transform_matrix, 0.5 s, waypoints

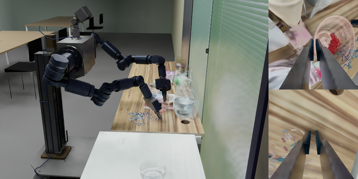R 567 -51 24, 45 6 -89, 42 -89 15, 11. L 599 164 65, 13 -43 -89, -50 -81 32, 5. Camera 573 -1774 854, -10 93 -34, 99 11 0
right matrix: 0.784 0.423 0.454 0.567 0.444 -0.894 0.065 -0.051 0.433 0.151 -0.889 0.024; gripper: 0.011
left matrix: 0.856 -0.500 0.134 0.599 -0.403 -0.807 -0.432 0.164 0.324 0.316 -0.892 0.065; gripper: 0.005

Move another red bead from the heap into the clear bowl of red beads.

right matrix: 0.806 0.462 0.370 0.565 0.456 -0.883 0.108 -0.049 0.377 0.082 -0.923 0.025; gripper: 0.012
left matrix: 0.855 -0.500 0.134 0.599 -0.404 -0.806 -0.432 0.164 0.324 0.316 -0.892 0.065; gripper: 0.001
